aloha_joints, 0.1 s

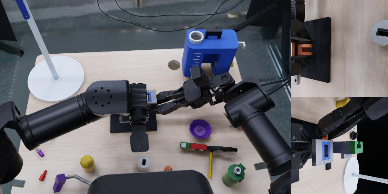R joints -36 -29 35 -65 -16 2 74, 522 -57 52, 1 88 -48, 100 -1 0, 18. L joints -68 23 -79 -92 -50 -21 -83, 489 12 54, 43 0 -90, 0 100 0, 33. Camera 19 0 906, 54 -3 -84, -5 -100 0
[-1.189, 0.404, -1.385, -1.600, -0.868, -0.371, -1.452, 0.31, -0.630, -0.514, 0.603, -1.143, -0.279, 0.028, 1.288, 0.17]

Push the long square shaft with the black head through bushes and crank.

[-1.189, 0.404, -1.385, -1.600, -0.868, -0.371, -1.452, 0.30, -0.632, -0.500, 0.610, -1.150, -0.277, 0.038, 1.280, 0.00]
